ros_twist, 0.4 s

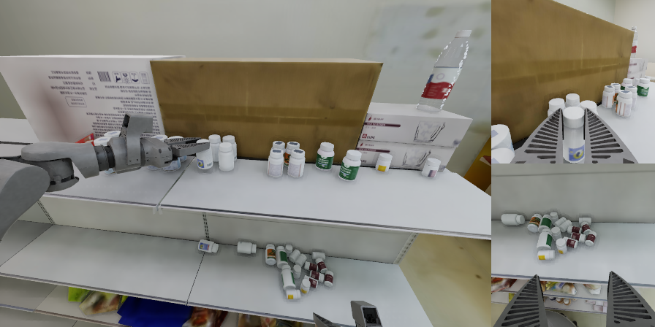R 352 -258 130, 67 1 -74, -1 -100 -2, 119. L 617 161 603, 69 -70 -18, -71 -70 0, 38. Base. Camera 59 24 855, 87 0 -50, 0 -100 0

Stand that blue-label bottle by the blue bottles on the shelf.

right_twist: {linear: {x: 0.000, y: 0.000, z: 0.000}, angular: {x: 0.00, y: 0.00, z: 0.00}}
right_gripper: {position: 0.119}
left_twist: {linear: {x: 0.025, y: -0.022, z: -0.035}, angular: {x: 0.00, y: -0.01, z: 0.01}}
left_gripper: {position: 0.032}
cmd_vel: {linear: {x: 0.000, y: 0.000}, angular: {z: 0.000}}
